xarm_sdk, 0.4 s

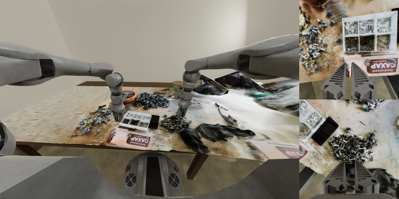R 295 -233 118, 0 0 -100, 52 -86 0, 36. L 249 269 118, 3 14 -99, -27 -95 -14, 20. Base. Camera -237 23 588, 87 1 -50, 1 -100 0
right.set_servo_cartesian([294.8, -232.8, 118.1, 179.8, 0.1, 31.1])
right.set_gripper_position(255)
left.set_servo_cartesian([249.0, 269.4, 117.8, -171.8, 0.2, -15.5])
left.set_gripper_position(138)
base.move(0.0, 0.0, 0.0)

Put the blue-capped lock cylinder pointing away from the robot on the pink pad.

right.set_servo_cartesian([294.7, -232.7, 118.1, 179.8, 0.2, 31.1])
right.set_gripper_position(251)
left.set_gripper_position(141)
base.move(19.8, -2.7, 0.0)
